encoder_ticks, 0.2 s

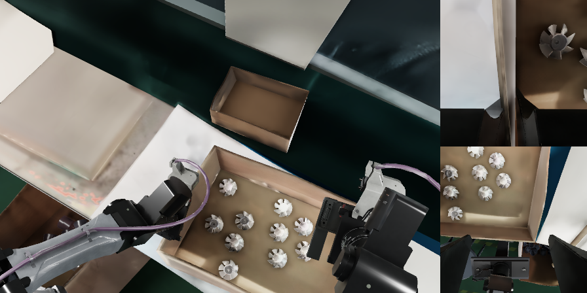R joints -10 84 111 -86 -5 -9, 276 -271 326, 51 -1 -86, 0 -100 1, 87. L joints -31 85 50 -25 -4 -25, 276 59 69, 46 -19 -87, -13 -98 15, 6. Camera 68 -115 1050, 40 14 -91, 33 -94 0
1931,3009,3312,1064,1992,1942,87,1691,3018,2615,1762,1999,1761,6

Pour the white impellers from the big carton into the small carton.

1931,3009,3312,1064,1992,1942,87,1688,2969,2685,1683,1993,1756,0
